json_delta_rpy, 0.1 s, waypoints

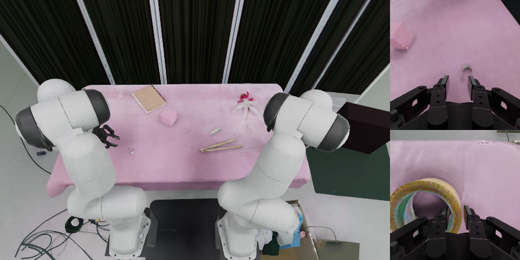R 368 -567 41, 0 0 -100, -100 -5 0, 24. L 381 381 106, 11 -67 -74, -95 16 -28, 30. Camera -199 -41 1104, 55 0 -83, 2 -100 1

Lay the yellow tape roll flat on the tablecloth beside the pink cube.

{"right": {"position": {"x": -0.3, "y": -0.3, "z": 0.4}, "grip": 0.00}, "left": {"position": {"x": -0.1, "y": 0.1, "z": 0.0}, "rotation": {"roll": -0.2, "pitch": 0.1, "yaw": 0.3}}}
